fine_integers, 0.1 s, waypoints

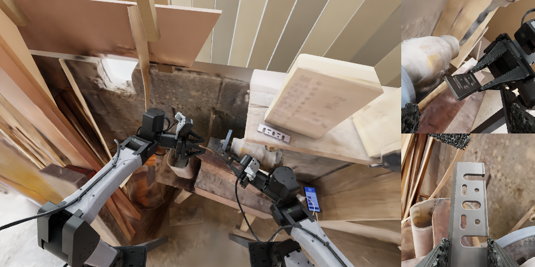R 312 -131 219, 67 70 -23, 74 -64 20, 29. L 358 -18 269, -8 -97 -21, -87 -3 49, 67. Camera 110 -3 785, 50 -2 -87, -2 -100 1
31157,-13054,21890,-19367,-10713,-16694,2869,35798,-1843,26906,15509,-9880,6882,6712

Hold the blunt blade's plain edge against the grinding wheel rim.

30965,-13156,21554,-19410,-10741,-16514,0,35812,-1842,26871,15565,-9878,6901,6832
